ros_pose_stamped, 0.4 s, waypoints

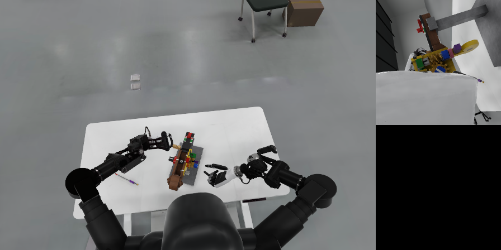R 329 -96 220, 70 70 -16, -32 9 -94, 41, tips -59 129 186, -67 185 196, -55 135 143, -77 133 138, -98 136 136. L 465 68 227, -24 -49 -84, 93 -35 -5, 11, tips 24 139 189, 29 170 200, 30 137 150, 52 135 148, 72 138 148. Camera 2 -7 1229, 50 -1 -87, -6 -100 -2
right_pose: {position: {x: 0.3291, y: -0.0963, z: 0.2197}, orientation: {x: -0.654, y: 0.392, z: -0.156, w: 0.627}}
right_gripper: {position: 0.0407}
right_thumb: {thumb_x: -0.0591, thumb_y: 0.1289, thumb_z: 0.1856}
right_index: {index_x: -0.0675, index_y: 0.1855, index_z: 0.1963}
right_middle: {middle_x: -0.0549, middle_y: 0.1347, middle_z: 0.1432}
right_ring: {ring_x: -0.0772, ring_y: 0.1333, ring_z: 0.1377}
right_little: {little_x: -0.0977, little_y: 0.1364, little_z: 0.1356}
left_pose: {position: {x: 0.4647, y: 0.0684, z: 0.2265}, orientation: {x: 0.784, y: 0.551, z: -0.249, w: 0.140}}
left_gripper: {position: 0.0108}
left_thumb: {thumb_x: 0.0235, thumb_y: 0.1386, thumb_z: 0.1892}
left_index: {index_x: 0.0286, index_y: 0.1697, index_z: 0.1999}
left_middle: {middle_x: 0.0297, middle_y: 0.1369, middle_z: 0.1505}
left_ring: {ring_x: 0.0520, ring_y: 0.1346, ring_z: 0.1477}
left_little: {little_x: 0.0723, little_y: 0.1375, little_z: 0.1482}

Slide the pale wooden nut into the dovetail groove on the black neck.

right_pose: {position: {x: 0.3291, y: -0.0963, z: 0.2195}, orientation: {x: -0.654, y: 0.392, z: -0.157, w: 0.627}}
right_gripper: {position: 0.0447}
right_thumb: {thumb_x: -0.0591, thumb_y: 0.1290, thumb_z: 0.1855}
right_index: {index_x: -0.0673, index_y: 0.1848, index_z: 0.1963}
left_pose: {position: {x: 0.4595, y: 0.0598, z: 0.2266}, orientation: {x: 0.783, y: 0.551, z: -0.251, w: 0.139}}
left_gripper: {position: 0.0000}
left_thumb: {thumb_x: 0.0237, thumb_y: 0.1382, thumb_z: 0.1894}
